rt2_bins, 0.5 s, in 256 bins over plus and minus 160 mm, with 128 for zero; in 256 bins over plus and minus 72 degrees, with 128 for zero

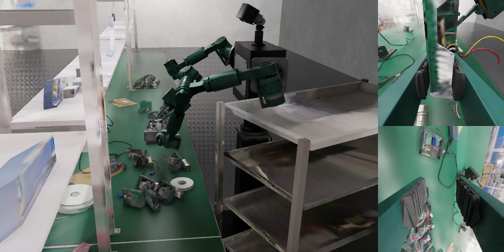R 417 -263 213, 70 -2 -71, 71 -3 70, 34. L 445 -79 185, 2 -97 -23, -100 -2 -1, 22. Camera 473 1775 891, -10 -93 -34, -99 10 0

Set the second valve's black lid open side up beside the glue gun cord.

0 104 183 138 140 88 121 149 127 128 127 128 129 128 255
